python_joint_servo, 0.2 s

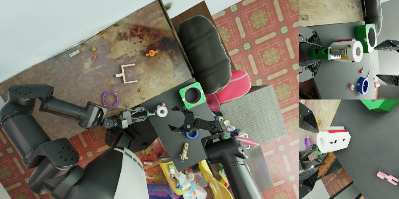R joints 61 -154 -38 -95 110 5 -56, 361 -30 130, -45 46 -76, -85 -48 21, 77. L joints -7 76 -69 -141 42 4 31, 277 76 38, 65 -58 -49, -67 -75 0, 28. Camera 416 173 819, -8 -7 -99, 66 -75 0
right.servo_j([1.057, -2.689, -0.670, -1.655, 1.917, 0.081, -0.983])
right.gripper.move(0.077)
left.servo_j([-0.127, 1.325, -1.199, -2.461, 0.729, 0.064, 0.545])
left.gripper.move(0.028)

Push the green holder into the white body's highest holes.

right.servo_j([1.052, -2.712, -0.677, -1.657, 1.966, 0.106, -0.967])
right.gripper.move(0.078)
left.gripper.move(0.000)
